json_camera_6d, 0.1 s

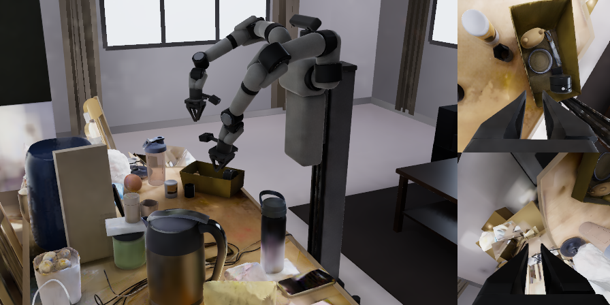R -141 -149 2254, 0 94 33, -36 31 -88, 21. L -37 57 1959, -20 77 61, 63 -37 68, 29. Camera 845, 0 -94 -34
{"right": {"position": [-0.141, -0.149, 2.254], "rotation": [0.932, 0.121, -0.342, -0.362, 0.310, -0.879], "gripper": 0.021}, "left": {"position": [-0.037, 0.057, 1.959], "rotation": [-0.751, -0.518, 0.409, 0.629, -0.375, 0.681], "gripper": 0.029}}

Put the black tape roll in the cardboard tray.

{"right": {"position": [-0.141, -0.149, 2.254], "rotation": [0.932, 0.120, -0.342, -0.363, 0.311, -0.878], "gripper": 0.021}, "left": {"position": [-0.056, 0.069, 1.933], "rotation": [-0.756, -0.492, 0.431, 0.629, -0.365, 0.686], "gripper": 0.029}}
